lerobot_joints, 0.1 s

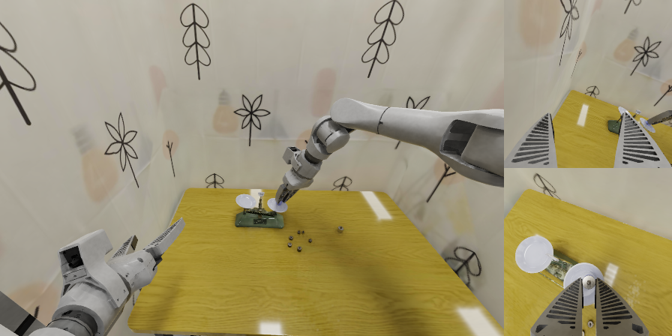R joints 10 -37 -87 -72 109 -62 -17, 482 -91 112, 24 29 -93, 44 -88 -16, 23. L joints 140 -17 -9 -168 -18 31 -10, 222 257 240, 94 0 -34, 12 -94 33, 119. Base. Camera -116 25 643, 84 0 -54, 0 -100 0
{"right_j1.pos": 10.1, "right_j2.pos": -37.0, "right_j3.pos": -86.7, "right_j4.pos": -72.5, "right_j5.pos": 108.9, "right_j6.pos": -62.4, "right_j7.pos": -17.2, "right_grip.pos": 19, "left_j1.pos": 140.1, "left_j2.pos": -17.5, "left_j3.pos": -8.9, "left_j4.pos": -167.6, "left_j5.pos": -17.9, "left_j6.pos": 30.8, "left_j7.pos": -10.5, "left_grip.pos": 99, "forward.pos": 0.0, "left.pos": 0.0, "turn_left.pos": 0.0}

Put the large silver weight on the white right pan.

{"right_j1.pos": 10.6, "right_j2.pos": -37.0, "right_j3.pos": -89.1, "right_j4.pos": -72.5, "right_j5.pos": 109.2, "right_j6.pos": -61.3, "right_j7.pos": -16.6, "right_grip.pos": 14, "left_j1.pos": 140.1, "left_j2.pos": -17.5, "left_j3.pos": -8.9, "left_j4.pos": -167.6, "left_j5.pos": -17.9, "left_j6.pos": 30.8, "left_j7.pos": -10.5, "left_grip.pos": 99, "forward.pos": 0.0, "left.pos": 0.0, "turn_left.pos": 0.0}
